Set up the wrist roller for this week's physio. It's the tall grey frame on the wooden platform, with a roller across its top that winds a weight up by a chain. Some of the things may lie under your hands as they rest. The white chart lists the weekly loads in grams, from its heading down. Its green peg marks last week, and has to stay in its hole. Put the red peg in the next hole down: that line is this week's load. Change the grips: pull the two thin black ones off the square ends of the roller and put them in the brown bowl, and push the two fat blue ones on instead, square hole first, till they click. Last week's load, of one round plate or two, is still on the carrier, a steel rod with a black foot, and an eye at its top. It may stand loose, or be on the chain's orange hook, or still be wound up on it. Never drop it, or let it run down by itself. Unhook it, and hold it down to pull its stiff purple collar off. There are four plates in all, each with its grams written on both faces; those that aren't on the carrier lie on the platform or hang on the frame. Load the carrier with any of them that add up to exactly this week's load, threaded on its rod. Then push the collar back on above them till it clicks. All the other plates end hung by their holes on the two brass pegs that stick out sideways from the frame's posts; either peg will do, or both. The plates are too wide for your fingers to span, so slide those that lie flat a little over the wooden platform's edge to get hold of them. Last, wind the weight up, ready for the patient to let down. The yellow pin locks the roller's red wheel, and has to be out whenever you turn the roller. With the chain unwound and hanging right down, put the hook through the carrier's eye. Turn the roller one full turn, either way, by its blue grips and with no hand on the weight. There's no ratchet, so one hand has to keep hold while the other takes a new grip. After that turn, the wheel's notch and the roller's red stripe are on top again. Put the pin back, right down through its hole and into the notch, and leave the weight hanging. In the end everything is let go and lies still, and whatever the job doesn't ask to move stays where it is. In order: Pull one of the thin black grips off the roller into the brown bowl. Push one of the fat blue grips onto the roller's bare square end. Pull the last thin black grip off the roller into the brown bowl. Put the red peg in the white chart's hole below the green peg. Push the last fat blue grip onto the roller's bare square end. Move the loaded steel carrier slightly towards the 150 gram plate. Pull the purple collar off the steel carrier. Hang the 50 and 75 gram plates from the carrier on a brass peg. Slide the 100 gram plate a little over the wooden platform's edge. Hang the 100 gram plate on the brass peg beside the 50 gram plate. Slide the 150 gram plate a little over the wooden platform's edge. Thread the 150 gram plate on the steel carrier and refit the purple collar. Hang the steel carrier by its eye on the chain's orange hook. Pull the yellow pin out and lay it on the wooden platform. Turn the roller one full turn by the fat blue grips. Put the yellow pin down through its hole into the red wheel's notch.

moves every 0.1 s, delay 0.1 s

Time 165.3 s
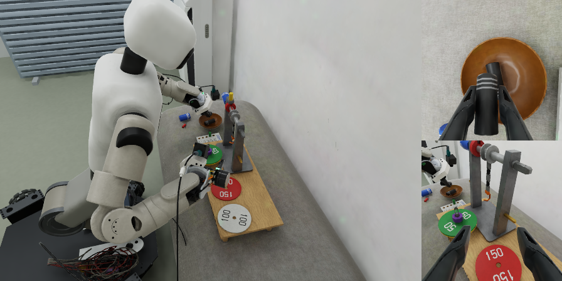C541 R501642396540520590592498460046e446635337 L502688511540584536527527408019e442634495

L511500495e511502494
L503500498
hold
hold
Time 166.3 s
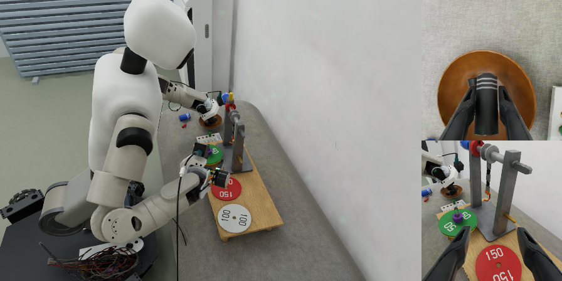C541 R501642396540520590592498460046e446635337 L504696510539585536528526408019e450637489

hold
hold
hold
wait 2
L500500499500500500516
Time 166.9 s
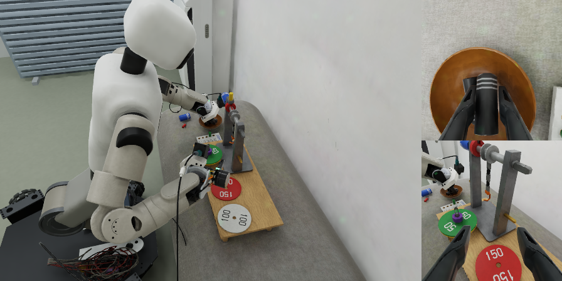C541 R501642396540520590592498460046e446635337 L504697509539585536528526408019e451638487

L500500499500500500516
L500500500500500500512
hold
hold
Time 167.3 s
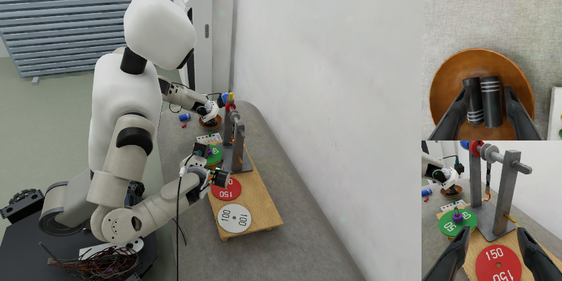C541 R501642396540520590592498460046e446635337 L504697509539585536528526408033e451638488

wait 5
L499498500e498500502
L499492500e493499506
L497485500e488497510
L496482499e486496511
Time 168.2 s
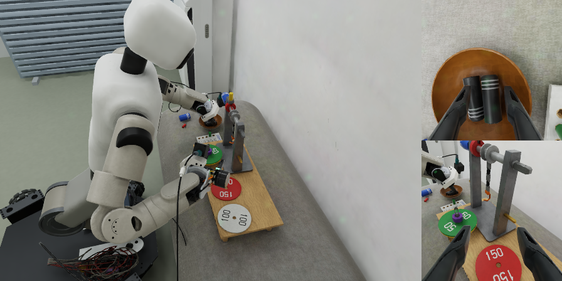C541 R501642396540520590592498460046e446635337 L504693509539585535527526407033e449637489

L496483498e488496510
L497488499e492497507
L498495500e496498503
hold
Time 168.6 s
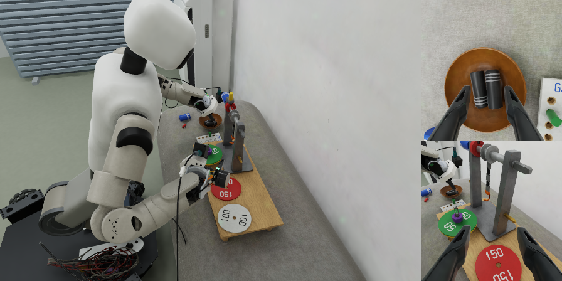C541 R501642396540520590592498460046e446635337 L503688508539585536527526407033e445636493

hold
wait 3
L500499500504506502500e499498502
L497497499512522507500e497494507
L492497496520539514500e494489513
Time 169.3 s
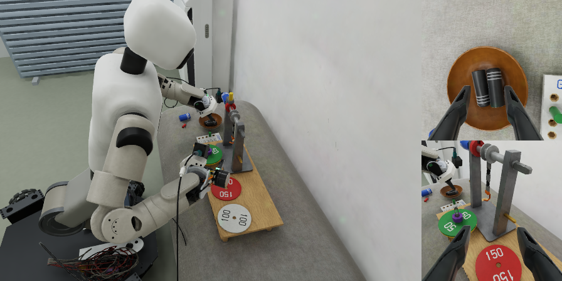C541 R501642396540520590592498460046e446635337 L502688507541584537512535407033e444634494

L482500496524547520500e492485516
L473503498524547524500e490484516
L471504501521539522500e491485513
L479503502513524515500e495490508
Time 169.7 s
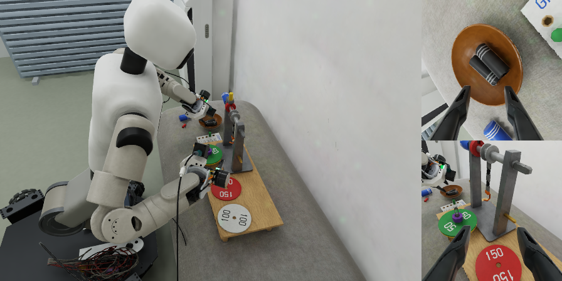C541 R501642396540520590592498460046e446635337 L492689506540583538442555440033e441630499

L492501502505509506500e498496503
L500499500
hold
hold
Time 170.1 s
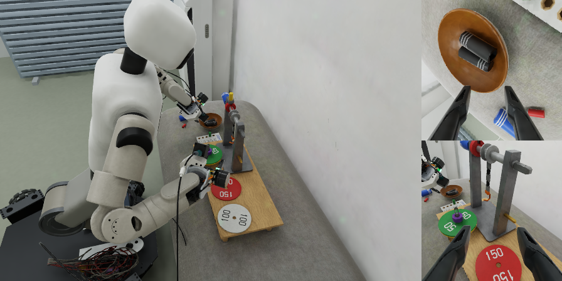C541 R501642396540520590592498460046e446635337 L490689507538584539435554447033e440628501

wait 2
L499501499502504502500e500500500
L493505496506515508500e501498501
L485510492510528515500e502496503
L477512493513537522500e502494503
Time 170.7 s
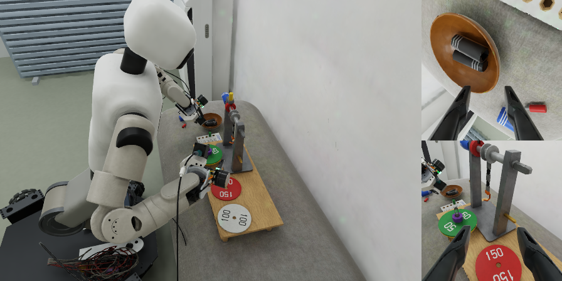C541 R501642396540520590592498460046e446635337 L487692505537585538419549469033e440627502

L469513496516540526500e501494504
L465511501517539527500e501494504
L466507505516534526500e501494504
L472503508513526521500e501494503
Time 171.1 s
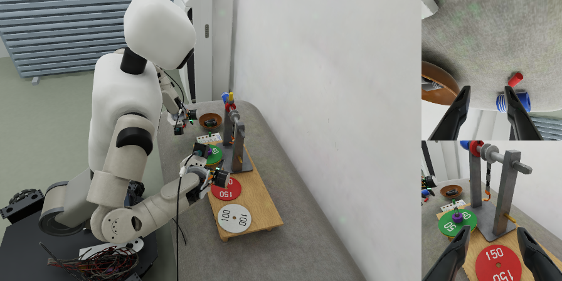C541 R501642396540520590592498460046e446635337 L473696505525587542406513530033e441625503

L483501506508516513500e500496502
L494500503503506504500e500499501
hold
hold
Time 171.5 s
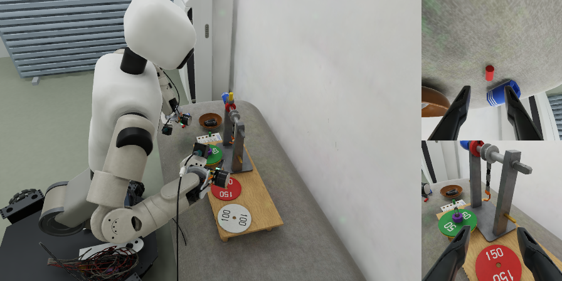C541 R501642396540520590592498460046e446635337 L468696507522587545410500544033e441623504

hold
hold
L500503501e501502499
L501509504e503506496
L502515507e506510493
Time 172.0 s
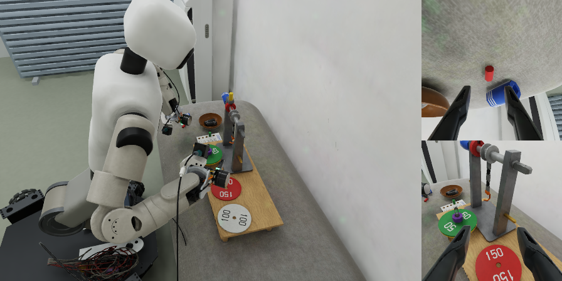C541 R501642396540520590592498460046e446635337 L469698508522587545410501544033e441624503

L502518508501502500500e507511492
L502515507e506511492
L502510504500502500500e504507494
L500505501e502503497
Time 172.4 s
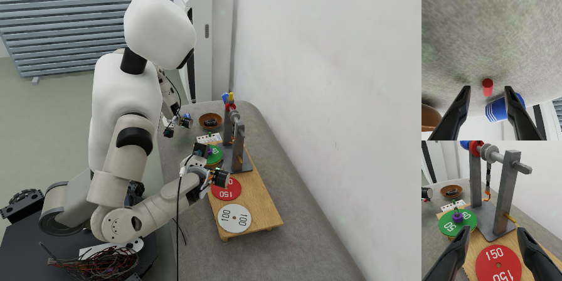C541 R501642396540520590592498460046e446635337 L470704511524586545411501546033e443628500

hold
hold
hold
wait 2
L500500500500500500467
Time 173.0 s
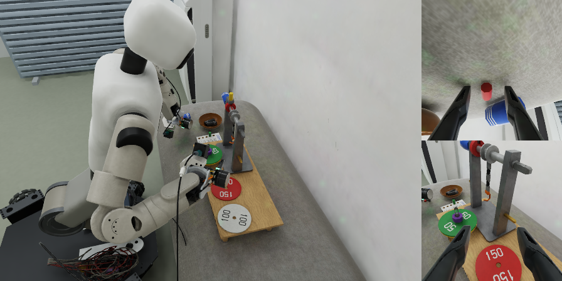C541 R501642396540520590592498460046e446635337 L469704511524586545411500546026e444628500

L500500500500500500467
L500500500500500500482
L500500500500500500492
L500500500500500500492
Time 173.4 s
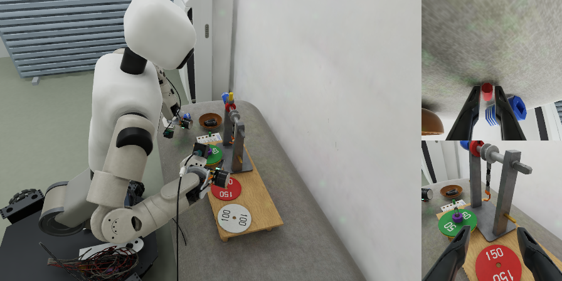C541 R501642396540520590592498460046e446635337 L469704511524586545411500546009e443627501

L500500500500500500492
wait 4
L500494500e498495504
L500482500e494486510
L500478501e493484511
L501488502e496491506
L501497501
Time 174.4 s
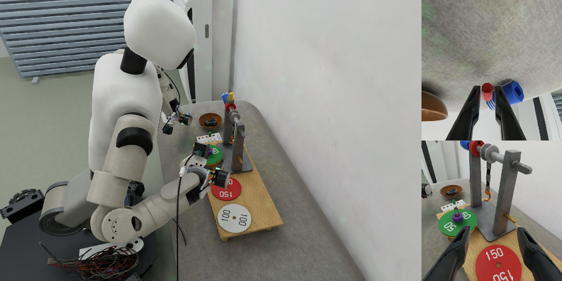C541 R501642396540520590592498460046e446635337 L469698511524586544411500546009e442624503

hold
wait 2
L499500499496495500492e499499501
L499502493485484499492e496498501
L502502485473474496492e492498502
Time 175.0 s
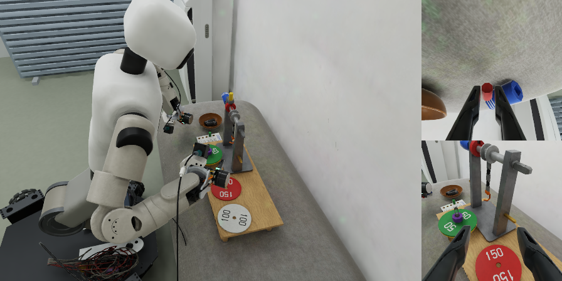C541 R501642396540520590592498460046e446635337 L469699509519591537407505536009e441623504

L511496481465469491492e490496503
L521488482464469487492e490495504
L525482488470475486492e491495503
L518485494481485489492e494496502
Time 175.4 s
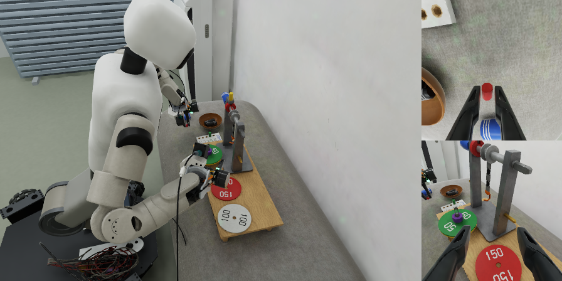C541 R501642396540520590592498460046e446635337 L477694500527596496405526486009e438622505

L506494499494494495492e497498501
hold
hold
hold
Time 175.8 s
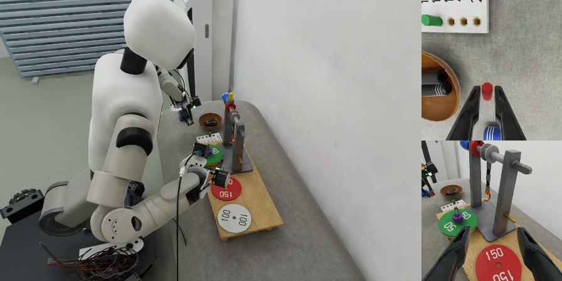C541 R501642396540520590592498460046e446635337 L479693500531595493407529479009e437622505

hold
L504500496496498499492e501502499
L513502483487492494492e501510495
L523504469477483488492e500519490
L529503463469474484492e499525484
L532500467465467482492e496529480
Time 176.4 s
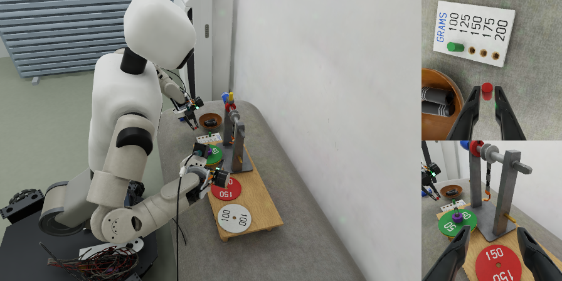C541 R501642396540520590592498460046e446635337 L490693488555579472426530440009e436629500

L528498479465462482492e493529476
L519500493468459484492e490526475
L509504506474460487492e490521476
L500506511482467492492e491516480
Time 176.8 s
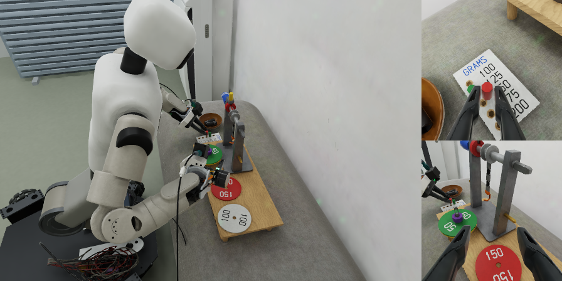C541 R501642396540520590592498460046e446635337 L497693486582554482473509404009e433638492

L496505508490480496492e493509487
L497503502496493498492e497503495
hold
hold
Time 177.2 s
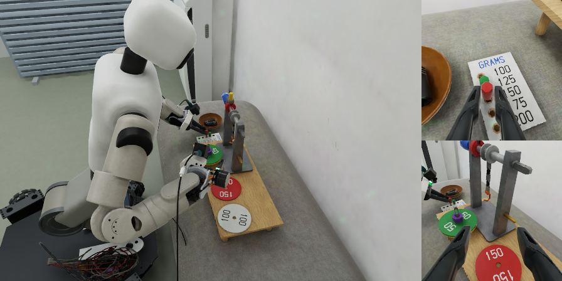C541 R501642396540520590592498460046e446635337 L496694488587549492490501400009e431641488

hold
hold
L501502500
L501503500
L501503499
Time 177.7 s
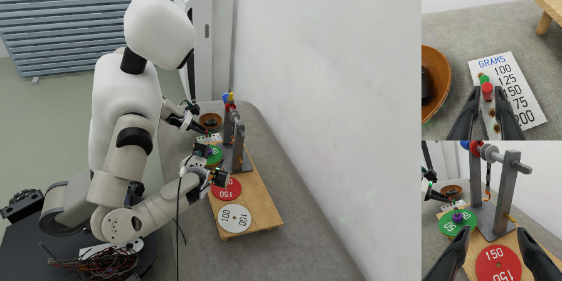C541 R501642396540520590592498460046e446635337 L496695488587549492491501400009e432641488

L500503499
L500503499
L500503499
L501503499
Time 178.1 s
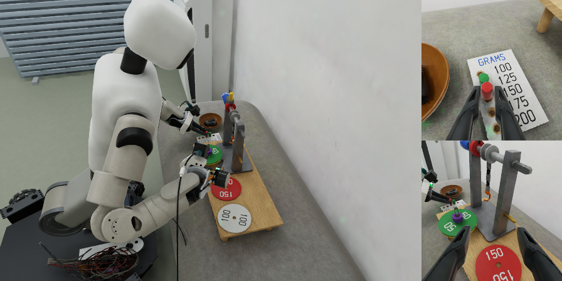C541 R501642396540520590592498460046e446635337 L496696488587549492491500400009e433642487

L501502500
L500502499
L500502499
L500503499
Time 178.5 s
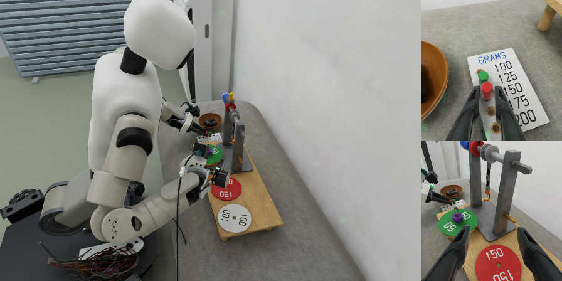C541 R501642396540520590592498460046e446635337 L496697488587549492491501400009e434642486

L500503499
L500503499
L500504499
L499503499
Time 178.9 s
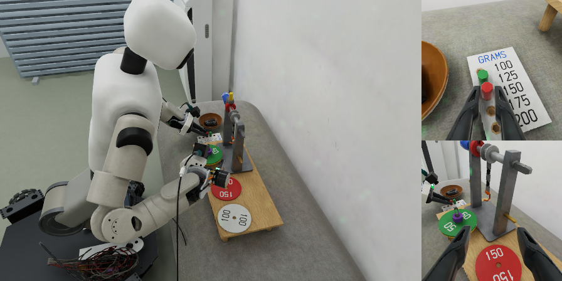C541 R501642396540520590592498460046e446635337 L497697488588548492491501400009e435643486

L497503498
L497503498
L497503499
L497504499
